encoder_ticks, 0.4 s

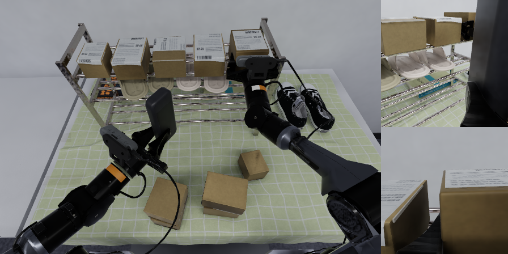R joints 25 101 -75 43 -37 -39, 525 -154 364, 100 1 10, 1 -100 -1, 89. L joints -39 56 -34 1 -19 0, 276 92 337, 80 -61 -1, -61 -80 0, 24. Camera -5 7 749, 58 3 -82, 0 -100 -3
2330,3200,1190,2534,1627,1608,89,1608,2687,1661,2055,1836,2045,24

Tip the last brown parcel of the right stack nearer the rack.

2376,3094,1291,2625,1623,1530,90,1608,2687,1661,2055,1836,2045,0
